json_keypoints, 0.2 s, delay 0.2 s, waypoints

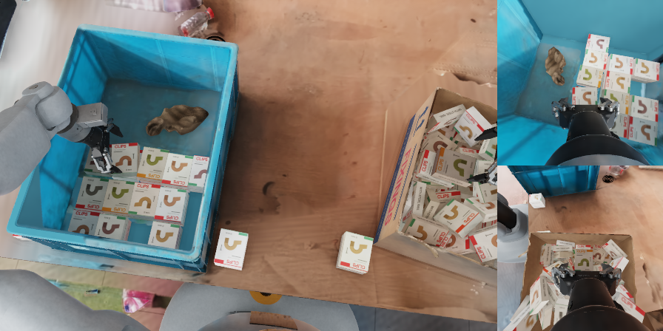R 495 -434 224, 8 33 -94, 97 -23 0, 102. L 477 414 78, 5 -26 -96, -98 -18 0, 101. Camera 82 34 1177, 34 4 -94, 11 -99 0
{"right": {"points": [485.5, -472.8, 337.6, 435.6, -419.6, 224.6, 553.9, -447.8, 224.4]}, "left": {"points": [470.6, 445.5, 193.4, 417.1, 403.3, 77.6, 536.0, 425.2, 77.8]}}

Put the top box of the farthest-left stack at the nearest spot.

{"right": {"points": [485.6, -473.0, 337.1, 435.8, -419.9, 224.0, 554.1, -448.0, 224.0]}, "left": {"points": [468.3, 442.2, 173.6, 413.5, 400.0, 58.2, 533.4, 421.7, 57.6]}}
